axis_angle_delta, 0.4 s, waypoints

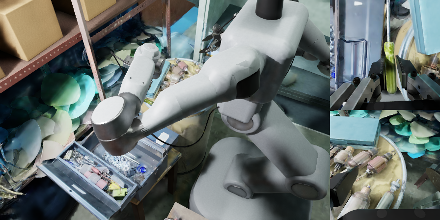R 307 -325 317, 78 22 -58, 28 -96 2, 100. L 395 105 272, 21 -16 -96, 4 -98 17, 17. Camera -82 755 1109, 32 -58 -75, -87 -49 0

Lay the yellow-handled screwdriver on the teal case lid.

left position: 6.7 -15.1 1.8; rotation: 0.99 0.08 -0.06 4.7; gripper: 0.0
